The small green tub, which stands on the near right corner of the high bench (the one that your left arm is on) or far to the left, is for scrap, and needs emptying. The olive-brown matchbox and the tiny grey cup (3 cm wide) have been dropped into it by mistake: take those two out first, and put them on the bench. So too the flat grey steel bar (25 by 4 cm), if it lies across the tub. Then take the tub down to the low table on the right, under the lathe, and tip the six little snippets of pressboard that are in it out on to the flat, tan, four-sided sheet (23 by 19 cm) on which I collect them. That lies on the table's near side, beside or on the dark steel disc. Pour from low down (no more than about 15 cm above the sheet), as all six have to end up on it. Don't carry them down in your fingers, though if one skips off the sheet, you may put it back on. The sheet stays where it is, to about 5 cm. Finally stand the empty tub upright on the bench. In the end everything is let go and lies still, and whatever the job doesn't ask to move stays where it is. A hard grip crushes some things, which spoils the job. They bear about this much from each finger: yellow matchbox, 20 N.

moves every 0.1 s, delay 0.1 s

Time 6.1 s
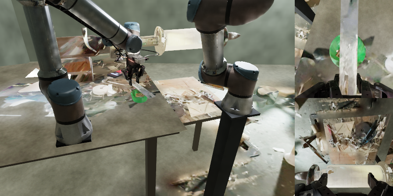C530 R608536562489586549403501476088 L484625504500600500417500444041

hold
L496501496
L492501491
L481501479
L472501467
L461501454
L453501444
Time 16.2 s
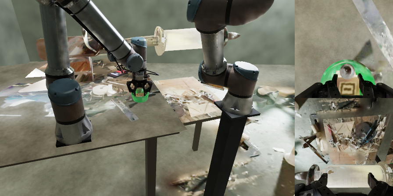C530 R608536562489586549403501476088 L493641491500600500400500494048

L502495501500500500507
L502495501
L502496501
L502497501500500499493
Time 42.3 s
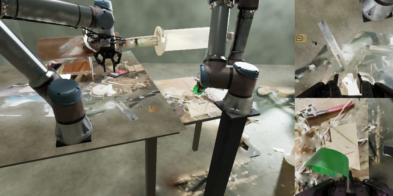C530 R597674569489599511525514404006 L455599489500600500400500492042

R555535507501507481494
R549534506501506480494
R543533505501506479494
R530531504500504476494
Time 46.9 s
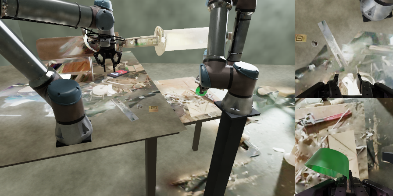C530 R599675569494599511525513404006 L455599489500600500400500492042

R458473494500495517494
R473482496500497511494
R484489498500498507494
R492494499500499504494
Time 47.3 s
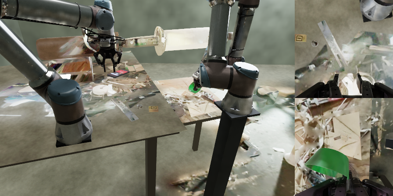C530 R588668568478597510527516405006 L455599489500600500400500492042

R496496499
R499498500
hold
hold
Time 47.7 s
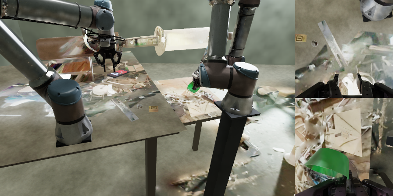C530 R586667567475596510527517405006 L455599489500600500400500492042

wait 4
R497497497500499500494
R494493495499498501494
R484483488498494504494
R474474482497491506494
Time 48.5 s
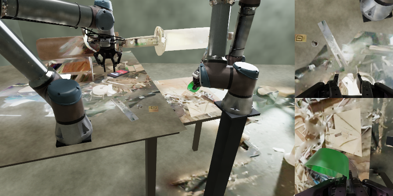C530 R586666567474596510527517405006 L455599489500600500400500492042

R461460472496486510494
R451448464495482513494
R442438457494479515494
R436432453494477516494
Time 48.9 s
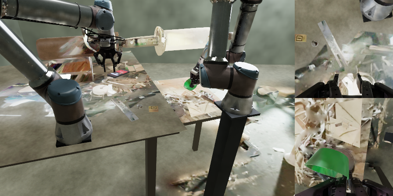C530 R578657561467594504536516408006 L455599489500600500400500492042

R433428450493476517494
R431426449493475518494
R431428447493475518494
R431431446492474518494
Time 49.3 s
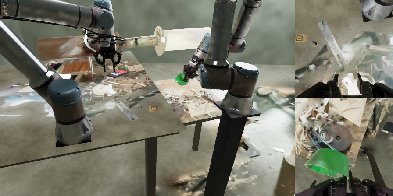C530 R562641550455589491551517416006 L455599489500600500400500492042

R432439443492475517494
R433446441491475516494
R434458437490475514494
R435467434489475513494
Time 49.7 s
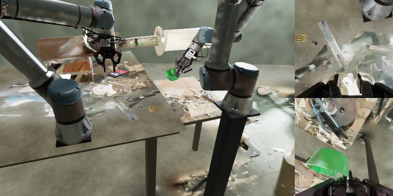C530 R546626536446580474565520427006 L455599489500600500400500492042

R436479431489474512494
R437488428488474511494
R438495426488474510494
R439500425487474509494
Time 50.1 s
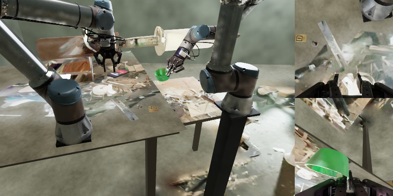C530 R530620520446571456577521440006 L455599489500600500400500492042

R440502424487475509494
R440503423487475509494
R443506427488476508494
R447507431489477507494
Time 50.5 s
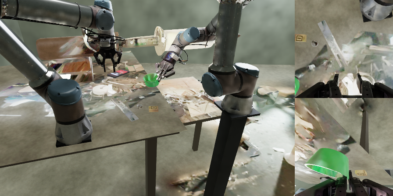C530 R516620502452562438587522455006 L455599489500600500400500492042

R456512443491481506494
R464516454492485505494
R476521469495490503494
R484524480496494502494
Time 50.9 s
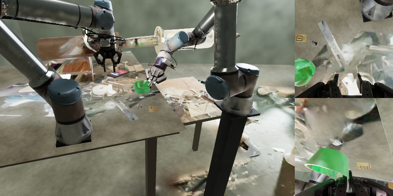C530 R505622488460554426592523468006 L455599489500600500400500492042

R491526489498496501494
R495527494
R497523497
R499520498
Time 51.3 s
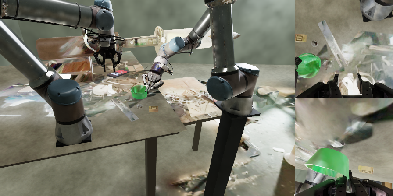C530 R502628484463552423593524471006 L455599489500600500400500492042

R500514498500500500528
R500509498500500500528
R500505499500500500528
R500503499500500500528
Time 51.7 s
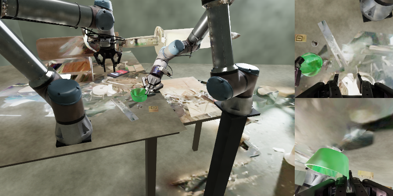C530 R502632484463552423593524472012 L455599489500600500400500492042

R500502499500500500515
hold
hold
hold
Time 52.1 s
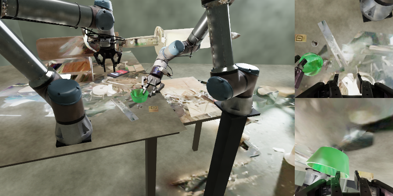C530 R502632484463552423593524472034 L455599489500600500400500492042

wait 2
R500496500
R500492500
R500479500
R499468501
R499455501
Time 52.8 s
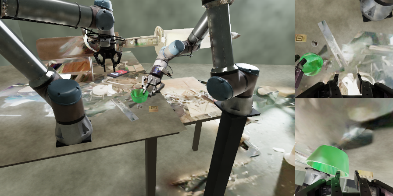C530 R502631483463551423593524471034 L455599489500600500400500492042

R499446501
R499446501
R500448501
R500458501
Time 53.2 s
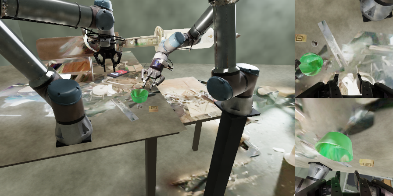C530 R502620484463551423593524471034 L455599489500600500400500492042

R500467501
R500478501
R500487501
R500492501
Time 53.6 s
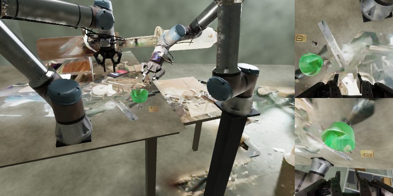C530 R502612484463551423593524471034 L455599489500600500400500492042

R499496501
R499497501
R499498501
R500498501
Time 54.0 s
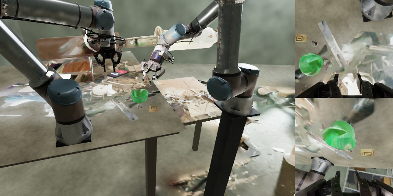C530 R502610484463551423593524471034 L455599489500600500400500492042

hold
hold
hold
hold
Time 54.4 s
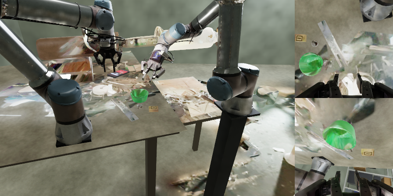C530 R502610484463552423593524472034 L455599489500600500400500492042

hold
hold
hold
hold
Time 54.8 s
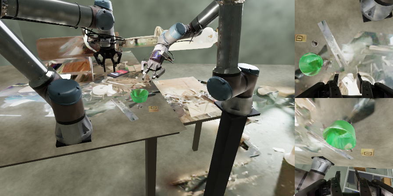C530 R502610484463552423593524472034 L455599489500600500400500492042

hold
hold
hold
hold
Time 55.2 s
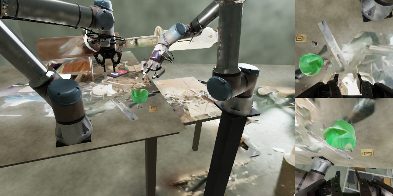C530 R502610484463552423593524472034 L455599489500600500400500492042

hold
hold
hold
hold
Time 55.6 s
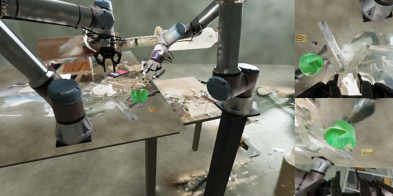C530 R502610484463552423593524472034 L455599489500600500400500492042

done
